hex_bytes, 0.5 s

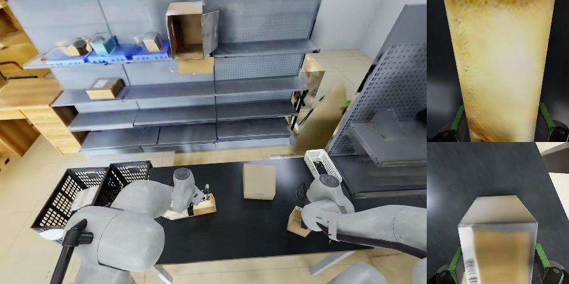R 412 993 406, 1 100 -1, -44 -1 -90, 87. L -163 1030 502, -2 100 7, 18 7 -98, 88. Camera 1103, -3 72 69, 100 4 0

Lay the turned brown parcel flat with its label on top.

8018078018008008000008028027FF800800800006
